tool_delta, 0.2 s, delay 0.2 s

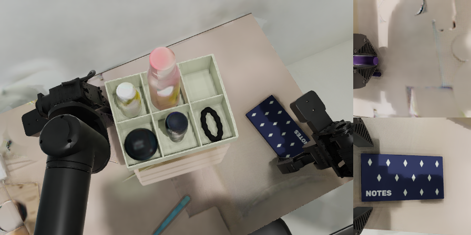R 288 912 222, -13 97 19, 82 0 57, 100. L -166 901 310, 23 95 19, -31 -11 94, 16. Camera 922, 0 95 32, 100 0 0

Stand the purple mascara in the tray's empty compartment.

R513512442500516500501 L494545416489518535485
